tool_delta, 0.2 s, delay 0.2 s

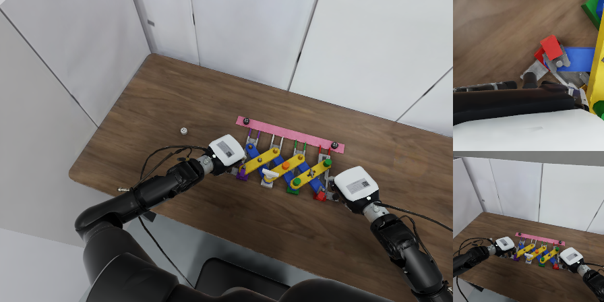R 341 774 235, 0 100 0, -50 0 87, 34, tips -47 132 169, -43 181 167, -39 122 101, -55 121 97, -76 122 92. L 9 776 323, 1 100 0, 87 -1 49, 38, tips 30 128 177, 28 183 175, 27 120 107, 46 120 106, 67 124 106. Camera 807, 0 90 44, 100 0 0

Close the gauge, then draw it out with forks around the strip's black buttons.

R502502501500500499470t502506498i501492498 L500500501499500500467t498509497i498490498
